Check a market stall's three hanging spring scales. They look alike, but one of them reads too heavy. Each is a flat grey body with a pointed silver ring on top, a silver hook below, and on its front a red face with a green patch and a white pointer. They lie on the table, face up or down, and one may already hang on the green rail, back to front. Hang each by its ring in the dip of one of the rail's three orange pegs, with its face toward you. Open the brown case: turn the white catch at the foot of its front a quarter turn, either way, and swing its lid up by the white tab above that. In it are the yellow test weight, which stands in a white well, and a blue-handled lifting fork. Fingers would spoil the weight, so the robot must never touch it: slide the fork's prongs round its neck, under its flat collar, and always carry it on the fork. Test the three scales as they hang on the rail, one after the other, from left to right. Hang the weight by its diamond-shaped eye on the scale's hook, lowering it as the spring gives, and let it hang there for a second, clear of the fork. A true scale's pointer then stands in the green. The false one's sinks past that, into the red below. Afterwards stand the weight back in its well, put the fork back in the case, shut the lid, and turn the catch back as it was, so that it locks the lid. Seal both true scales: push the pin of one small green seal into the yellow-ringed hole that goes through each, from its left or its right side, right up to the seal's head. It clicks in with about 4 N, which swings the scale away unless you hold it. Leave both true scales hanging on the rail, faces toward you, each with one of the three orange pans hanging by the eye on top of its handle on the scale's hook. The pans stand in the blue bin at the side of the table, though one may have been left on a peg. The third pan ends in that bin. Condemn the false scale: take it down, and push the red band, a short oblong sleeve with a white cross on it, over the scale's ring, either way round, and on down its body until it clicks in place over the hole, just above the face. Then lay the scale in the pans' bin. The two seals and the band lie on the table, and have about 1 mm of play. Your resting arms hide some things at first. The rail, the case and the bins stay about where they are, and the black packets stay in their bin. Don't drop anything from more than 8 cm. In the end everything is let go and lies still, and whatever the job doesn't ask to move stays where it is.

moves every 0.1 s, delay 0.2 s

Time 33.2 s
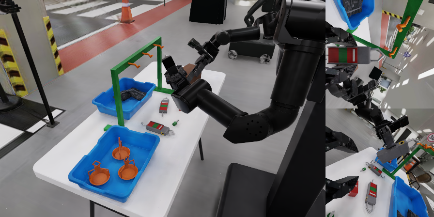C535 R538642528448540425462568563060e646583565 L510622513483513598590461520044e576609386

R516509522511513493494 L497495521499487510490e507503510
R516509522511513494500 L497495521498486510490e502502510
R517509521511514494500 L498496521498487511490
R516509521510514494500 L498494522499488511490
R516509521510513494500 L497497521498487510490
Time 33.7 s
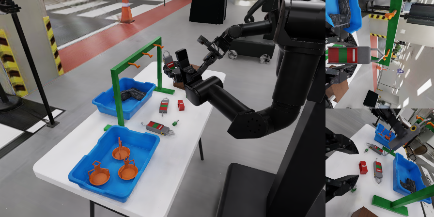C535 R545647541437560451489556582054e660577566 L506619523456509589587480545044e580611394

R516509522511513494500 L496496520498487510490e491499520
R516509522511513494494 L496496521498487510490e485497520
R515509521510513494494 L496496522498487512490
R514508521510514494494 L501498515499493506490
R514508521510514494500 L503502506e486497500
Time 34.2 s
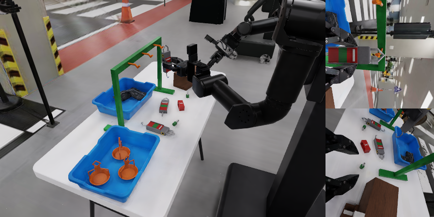C535 R552651553435573478514539591051e669573565 L502617531435502576576497565044e579611403

R514508520510513494500 Le480496492
R514508520510513494500 L501497501
R508504510505508497500 L503499502
R506504508504507498495 Le488497496
R508505514507509496495 Le483495494
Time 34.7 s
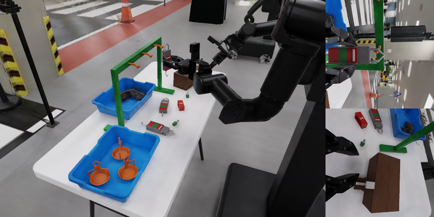C535 R559656564442581509540519590047e673576560 L503617534432501574574499568044e575610406

R508506511506508496500
R503502504503504499500
R503502504502503499500
R505503506503504498500 Le484495495
R504503506503504498500 L499501499e482494495
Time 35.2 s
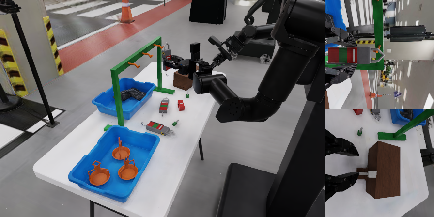C535 R562657570448582523551508585043e674579558 L503617534432501574574499568044e572609405

R503502505503504498500 L499499500
R502502505503504499500
R502503505502503499500
R503503505502503498500 Le487495497
R502502503 Le486494497
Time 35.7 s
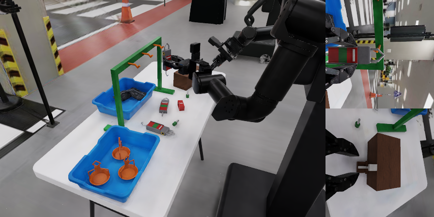C535 R564659574452582531557502582043e673580556 L503617534432501574574499568044e568608404

hold
hold
hold
hold
hold
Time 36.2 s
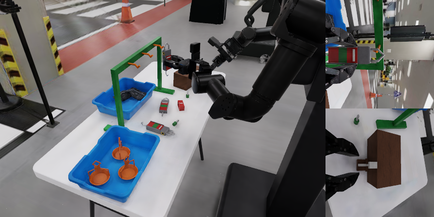C535 R564659575454582533559500581043e673581556 L503617534432501574574500568044e566607404

hold
hold
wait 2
L492500503501500501490
L485500506501500502490
L484500506501500502490
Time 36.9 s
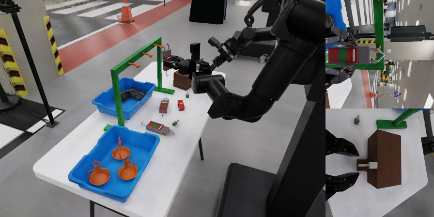C535 R564659574454582533559500581043e673581556 L502617534432500574574499568044e565607404

L486500505
L489503504e490495507
L492503503e489494506
L496502502
L498504502
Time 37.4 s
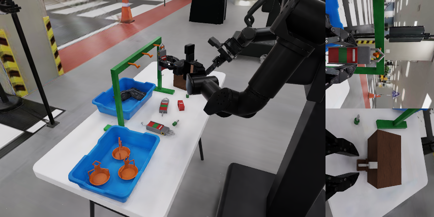C535 R564659574454582533559500581043e673581556 L495618537432498574574500568044e562605408

L498506501
L499507502
L500508501e494496503
L501507501e492496502
L501505501499500501531
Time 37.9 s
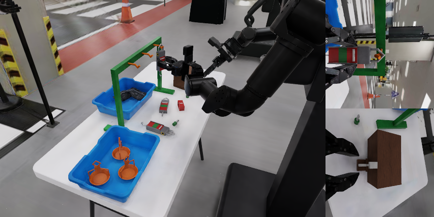C535 R564659574454582533559500581043e673581556 L494619537432497573573499568044e561604409

L501505501499500500531
L502503501500501500525
L501502500500501500510
L501503500
L501502500
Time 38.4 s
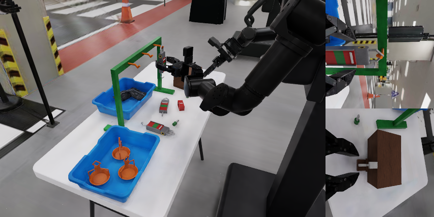C535 R564659574454582533559500581043e673581556 L494620537432497574574500568073e559603410

hold
hold
hold
hold
hold
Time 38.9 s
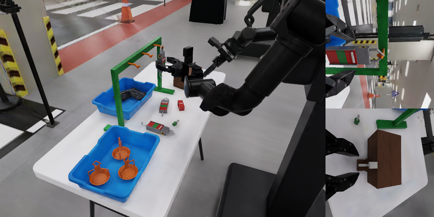C535 R564659574454582533559500581043e673581556 L494621537433497574574500567074e559604409

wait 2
L509500489
L519501479
L522504477498501499500
L520504479497502499500
L513506482494504498500
